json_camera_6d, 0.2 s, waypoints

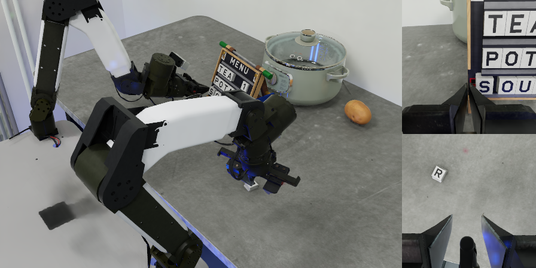R 122 108 902, 19 58 79, 82 35 -45, 37. L 13 -129 1266, 79 -3 61, 54 51 -67, 1. Camera 736, 0 -79 -61
{"right": {"position": [0.122, 0.108, 0.902], "rotation": [0.538, -0.738, 0.408, 0.820, 0.347, -0.454], "gripper": 0.037}, "left": {"position": [0.013, -0.129, 1.266], "rotation": [0.295, -0.857, -0.422, 0.537, 0.514, -0.669], "gripper": 0.001}}

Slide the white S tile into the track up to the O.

{"right": {"position": [0.122, 0.108, 0.902], "rotation": [0.539, -0.737, 0.408, 0.820, 0.348, -0.454], "gripper": 0.037}, "left": {"position": [0.018, -0.126, 1.259], "rotation": [0.294, -0.854, -0.429, 0.524, 0.520, -0.675], "gripper": 0.001}}
